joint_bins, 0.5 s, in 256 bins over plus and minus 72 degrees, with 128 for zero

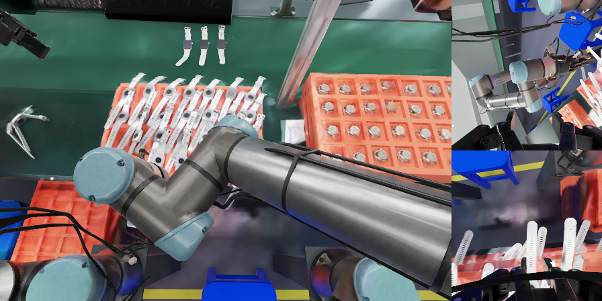R joints 144 -84 116 -128 -101 62, 226 151 114, 21 -3 -98, 14 99 0, 28. L joints 97 -81 71 -18 -137 91, 342 288 466, -50 -80 -33, 48 6 -88, 59. Camera 75 -5 710, 39 1 -92, 1 -100 -1

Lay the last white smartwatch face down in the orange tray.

128 128 128 128 128 128 82 128 128 128 128 128 128 170
